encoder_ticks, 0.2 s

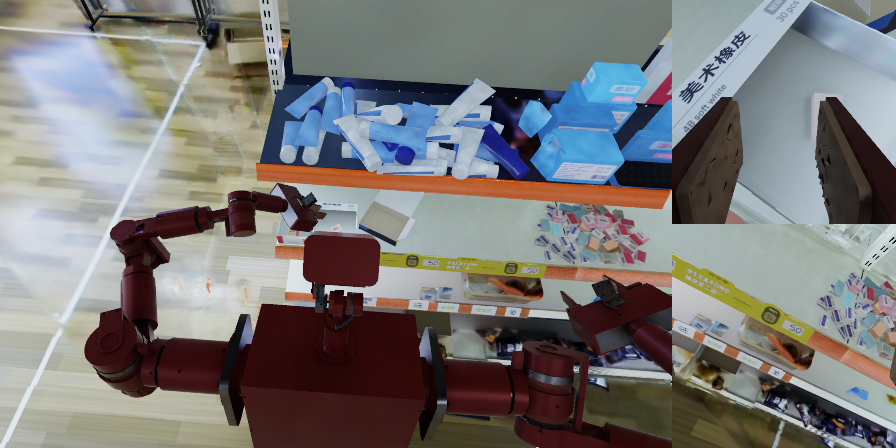R joints 146 26 -44 -117 129 105 17, 180 -479 337, 77 1 -64, 31 -88 36, 74. L joints -10 67 -8 -101 -67 52 -27, 503 77 83, 38 -64 -67, -84 -54 3, 24. Camera -167 -1 1029, 55 2 -83, 7 -100 2
3707,2340,1553,715,3519,3239,2245,74,1932,2812,1954,894,1288,2635,1744,24

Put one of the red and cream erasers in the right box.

3707,2340,1553,715,3519,3239,2245,74,1976,2753,1902,868,1267,2645,1838,23
